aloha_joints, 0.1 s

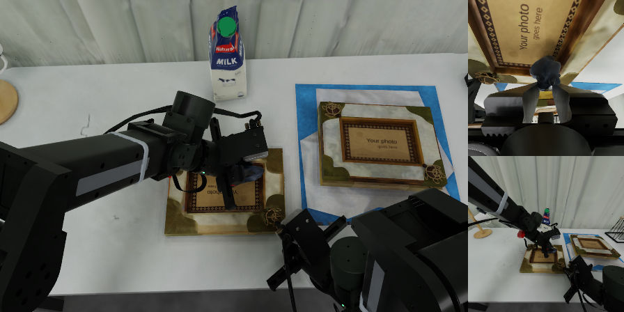R joints 22 138 26 84 -16 -9, 338 -71 30, 68 57 -46, -65 76 -1, 0. L joints -21 136 85 -11 29 50, 441 -11 55, 18 -63 -76, 97 22 5, 17. Camera 152 -5 702, 44 3 -90, 3 -100 -2
[-0.375, 2.382, 1.488, -0.201, 0.501, 0.881, 0.20, 0.381, 2.416, 0.453, 1.468, -0.273, -0.156, 0.00]

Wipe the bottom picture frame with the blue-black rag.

[-0.325, 2.316, 1.314, -0.166, 0.483, 0.938, 0.00, 0.387, 2.431, 0.447, 1.431, -0.248, -0.152, 0.00]
